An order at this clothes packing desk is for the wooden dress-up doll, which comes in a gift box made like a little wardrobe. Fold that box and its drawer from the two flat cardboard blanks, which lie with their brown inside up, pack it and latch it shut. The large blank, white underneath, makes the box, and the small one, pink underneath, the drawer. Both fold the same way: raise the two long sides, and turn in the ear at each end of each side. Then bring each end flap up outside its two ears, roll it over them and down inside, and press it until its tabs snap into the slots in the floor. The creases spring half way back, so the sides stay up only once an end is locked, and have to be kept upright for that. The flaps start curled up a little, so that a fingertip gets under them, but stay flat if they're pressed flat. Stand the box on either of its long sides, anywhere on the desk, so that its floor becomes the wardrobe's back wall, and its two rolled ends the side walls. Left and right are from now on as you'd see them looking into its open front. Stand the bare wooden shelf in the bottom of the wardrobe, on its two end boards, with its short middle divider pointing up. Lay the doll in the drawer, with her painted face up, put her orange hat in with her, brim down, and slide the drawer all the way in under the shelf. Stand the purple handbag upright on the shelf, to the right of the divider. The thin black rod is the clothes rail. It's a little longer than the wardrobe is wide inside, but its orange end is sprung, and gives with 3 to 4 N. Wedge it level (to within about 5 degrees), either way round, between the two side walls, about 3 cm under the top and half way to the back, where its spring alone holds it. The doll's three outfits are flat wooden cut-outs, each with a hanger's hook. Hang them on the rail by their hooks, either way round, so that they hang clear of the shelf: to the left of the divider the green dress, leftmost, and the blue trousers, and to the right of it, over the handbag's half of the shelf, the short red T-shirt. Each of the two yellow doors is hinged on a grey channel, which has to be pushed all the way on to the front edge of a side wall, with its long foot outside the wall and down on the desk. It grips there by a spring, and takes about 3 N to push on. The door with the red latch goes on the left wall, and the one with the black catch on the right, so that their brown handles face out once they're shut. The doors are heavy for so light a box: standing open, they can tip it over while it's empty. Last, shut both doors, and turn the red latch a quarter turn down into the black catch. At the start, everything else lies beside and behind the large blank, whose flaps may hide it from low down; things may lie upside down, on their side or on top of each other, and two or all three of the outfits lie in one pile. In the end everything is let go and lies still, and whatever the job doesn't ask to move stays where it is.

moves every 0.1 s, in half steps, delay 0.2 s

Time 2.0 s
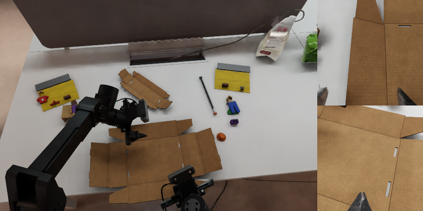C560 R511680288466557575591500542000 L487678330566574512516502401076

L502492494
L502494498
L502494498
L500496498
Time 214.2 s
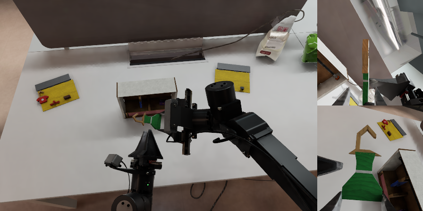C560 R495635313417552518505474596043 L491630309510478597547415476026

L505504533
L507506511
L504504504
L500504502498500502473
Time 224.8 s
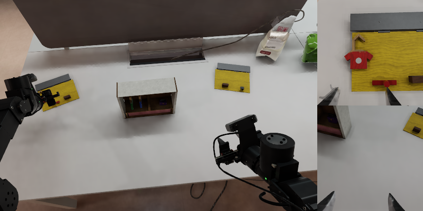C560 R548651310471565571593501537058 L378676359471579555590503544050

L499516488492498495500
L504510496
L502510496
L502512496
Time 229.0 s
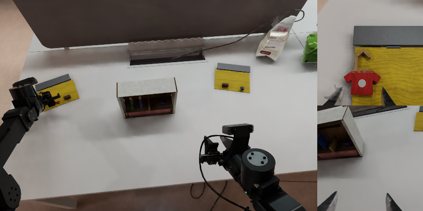C560 R535648309467547582592535517052 L373684364466569564589502545041

R446474502509526581500 L500514498
R448474500507522583495 L500506498498500498474
R450472500507518583500 L500508498498500498474
R452472500505514583500 L504472494498500496485
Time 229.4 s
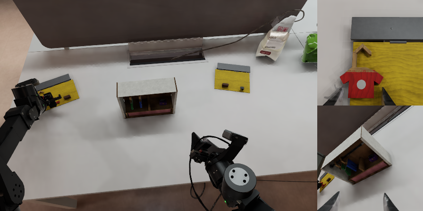C560 R523643309465527590568573505046 L373688365467571562589502545036

R452476498505512583500 L507434493500500494489
R454476498503508585495 L538414481510498475489
R454476496503504585495 L568406474522496458489
R456474498501502584494 L593424464523494440490
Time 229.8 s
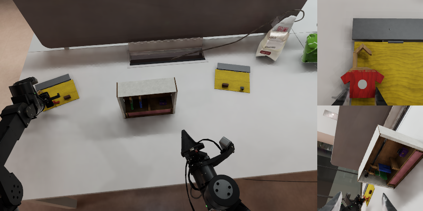C560 R512638309464506593525597503043 L374682363469572561589499546027

R454472498501498584500 L607436463522496432490
R456472496499496584500 L612438461518496427490
R456476494497494584500 L610434461516496427490
R456478496497492584495 L610434459510496425490
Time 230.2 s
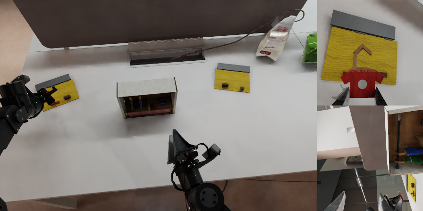C560 R503633309467489594474597502036 L392668356492571570580463548027

R456480496495490582495 L612438457504498424490
R458480495495488582495 L614440455498498422490
R458480495495486582500 L614444453493500421490
R476488498496492552500 L616446453486504423490
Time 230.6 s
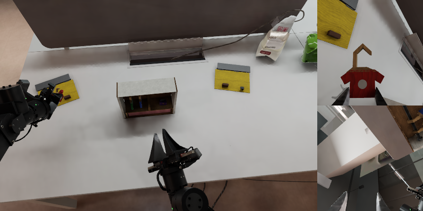C560 R495629308472475593431572498031 L414655348521564574553429547027

R492494499498496524500 L614446451482506424490
R502498500500500506500 L617450447474508426490
L617452447468510425490
L617458445462512427490
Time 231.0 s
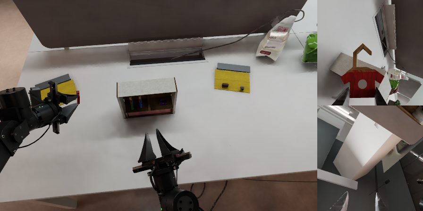C560 R492626308476470592413550494029 L436644340549554568516417553027

L617460443458514430490
L617460443453516434490
L617458443451520438490
L615462443445522443490
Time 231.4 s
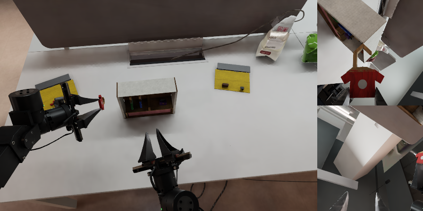C560 R492626308476469592413549494029 L459635330574540554486431571027

L613466443442524447490
L611470443438528451490
L611474445436530455490
L567488463456520472490
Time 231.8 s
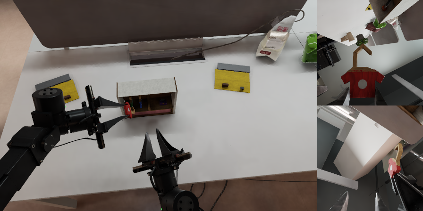C560 R492626308476469592413549494029 L482627319591526532478465591027

L525492484481508488490
L500498498494502496490
hold
hold
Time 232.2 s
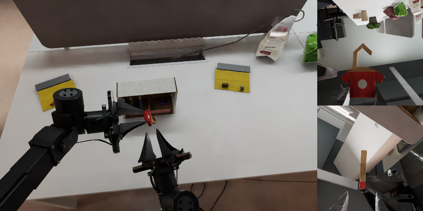C560 R492626308476469592413549494029 L493624313597517518484489598027

L500502496
hold
hold
hold
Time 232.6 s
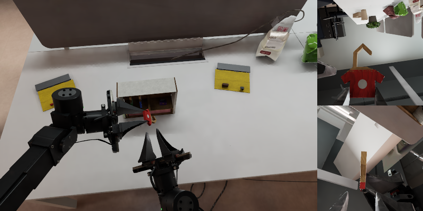C560 R492626308476469592413549494029 L493623313597516517484489598027

hold
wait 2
R492490527
R485478555504500498500
R484482549
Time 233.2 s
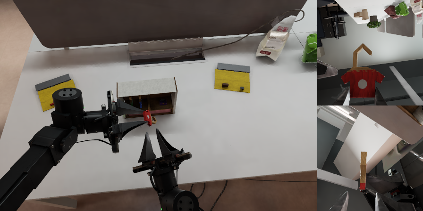C560 R492626308476469592413549494029 L493623312597516517485490598027

R490494529
R489500509
R494500505
R494500501500498498471
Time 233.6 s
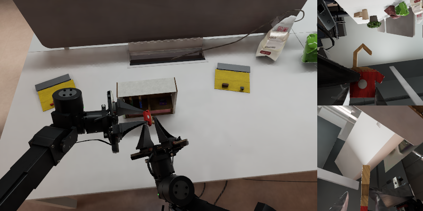C560 R490623316477468592413550495029 L493623312597516517485490598027

R496498502500498498471
R496498502500498498485
R498496502500500500495
R498496502500500500495
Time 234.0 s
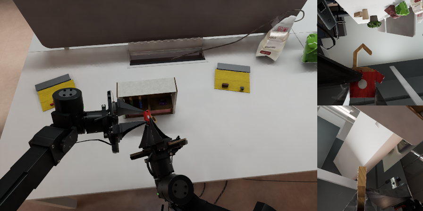C560 R490624316476468592414550494006 L493623312597516517485490598027

R500498502500500500495
hold
hold
hold
